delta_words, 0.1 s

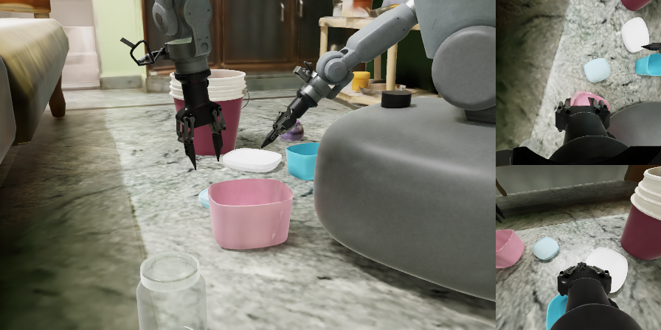R 45 359 1259, -67 72 -16, -17 6 98, 0. L -86 288 897, 11 99 8, 79 -14 60, 55. Camera 448, 0 32 95, 100 0 0

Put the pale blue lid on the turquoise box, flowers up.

R left 5 down 4 near 36 tipaway 6 ccw 8 tipleft 1 L left 4 down 8 away 11 ccw 5 open 1
